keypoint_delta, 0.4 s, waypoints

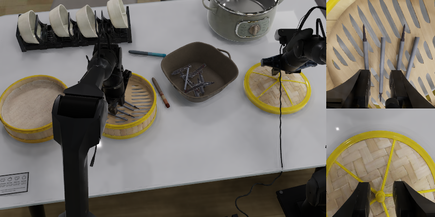R 376 892 812, -2 90 44, 100 1 4, 24. L -131 906 683, 0 100 2, 46 -2 89, 21. Camera 966, 1 80 60, 100 -1 0

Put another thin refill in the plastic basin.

R500500501495501499504501499 L493505508494500482510499513
